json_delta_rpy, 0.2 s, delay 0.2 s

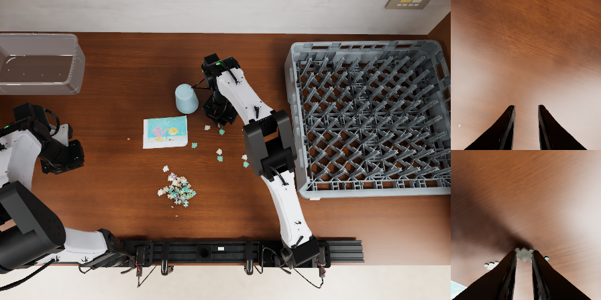R 400 -37 17, -18 8 -98, -48 -88 2, 17. L 245 378 71, 0 1 -100, 35 -94 -1, 24. Camera 32 -45 885, 30 -1 -95, 0 -100 1

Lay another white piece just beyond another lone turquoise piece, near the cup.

{"right": {"position": {"x": 0.3, "y": -0.5, "z": -0.2}, "grip": 0.14}}
